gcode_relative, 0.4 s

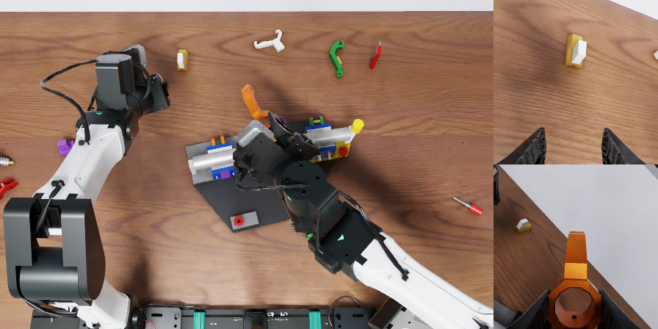R 330 -11 271, 91 33 -23, 41 -70 59, 30. L 483 216 128, 71 -18 -68, 8 -94 34, 38. Camera 41 24 908, 32 0 -95, 0 -100 0

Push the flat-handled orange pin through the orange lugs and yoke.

T1 G91 G1 X0.0 Y0.0 Z0.0 A0.0 B0.0 C0.0 S0.0
T2 G91 G1 X2.0 Y35.6 Z-37.3 A7.4 B-6.6 C1.9 S38.6
